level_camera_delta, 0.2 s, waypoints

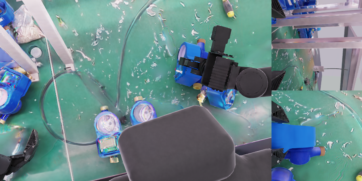R 192 1090 364, -19 89 41, 95 27 -14, 54. L -327 939 153, 32 7 95, 95 1 -32, 108. Camera 1176, 0 97 24, 100 0 0

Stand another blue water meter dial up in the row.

R500490500501500500459 L500500500501500499501
